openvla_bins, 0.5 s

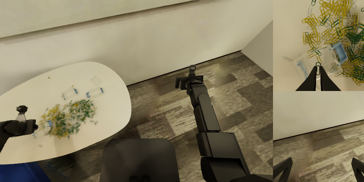R 305 -77 643, 10 -44 89, 99 -6 -14, 99. L -554 199 566, -12 29 95, 98 -13 17, 6. Base. Camera 659, 0 -49 -87

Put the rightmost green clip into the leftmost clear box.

128 128 128 128 128 128 252 115 136 147 128 125 128 15 128 128 128
